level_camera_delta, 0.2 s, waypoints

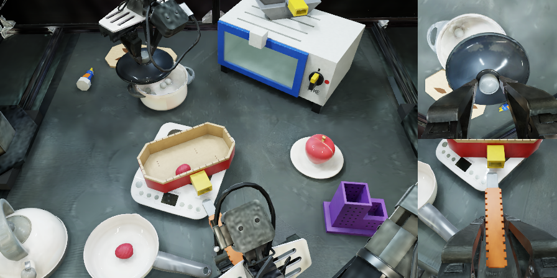R 16 506 212, -35 55 76, 90 -2 43, 21. L -143 441 584, -2 100 -1, -65 -2 -76, 26. Camera 559, -2 77 63, 100 2 0

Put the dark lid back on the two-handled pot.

R500500500500500500479 L508493512501498497487
